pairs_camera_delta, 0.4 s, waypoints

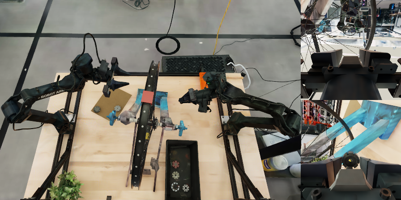R 159 4 938, -88 26 40, 45 15 88, 31. L -100 -91 809, 99 13 -7, 15 -90 41, 38. Camera 1033, 1 -42 -91

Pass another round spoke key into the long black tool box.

R: position x=+70 y=+137 z=-35 rotation rx=+9.1 ry=+16.0 rz=-22.8 grip=-31 | L: position x=-44 y=+107 z=-98 rotation rx=-1.2 ry=-0.3 rz=+0.3 grip=-1
